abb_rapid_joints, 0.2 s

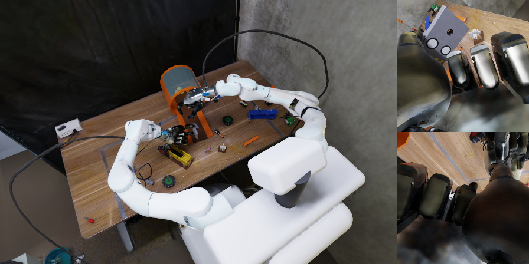R joints -2 -55 -53 -119 -5 -8 34, 528 23 309, -18 57 -80, -87 -48 -14, 30, tips 35 -138 243, 37 -177 243, 32 -137 143, 51 -142 133, 63 -143 118. L joints -14 48 80 -85 -96 62 -16, 487 0 212, -33 -94 2, -6 0 -100, 46, tips -45 139 236, -46 195 237, -17 148 143, 1 156 132, 19 160 122. Camera -127 333 1249, 48 -28 -83, -50 -86 0
T_ROB_R: MoveAbsJ [-1.9,-55.5,-53.0,-118.9,-5.4,-8.2,33.9], vmax, fine, tool0;
T_ROB_R: g_MoveTo 30.0;
T_ROB_R: Set_thumb [35.4,-137.7,243.2];
T_ROB_R: Set_index [36.7,-177.1,243.4];
T_ROB_R: Set_middle [31.6,-137.1,143.3];
T_ROB_R: Set_ring [50.8,-142.0,132.8];
T_ROB_R: Set_little [62.5,-143.5,118.2];
T_ROB_L: MoveAbsJ [-13.9,47.7,79.9,-85.4,-96.2,62.4,-15.8], vmax, fine, tool0;
T_ROB_L: g_MoveTo 45.9;
T_ROB_L: Set_thumb [-45.0,138.5,236.5];
T_ROB_L: Set_index [-45.8,195.3,236.7];
T_ROB_L: Set_middle [-17.1,148.2,143.2];
T_ROB_L: Set_ring [0.6,156.0,132.3];
T_ROB_L: Set_little [18.9,160.4,121.9];

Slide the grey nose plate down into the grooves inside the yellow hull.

T_ROB_R: MoveAbsJ [1.3,-57.0,-54.9,-122.7,-13.2,-1.0,36.7], vmax, fine, tool0;
T_ROB_R: g_MoveTo 30.5;
T_ROB_L: g_MoveTo 0.0;
T_ROB_L: Set_index [-45.8,195.2,236.7];
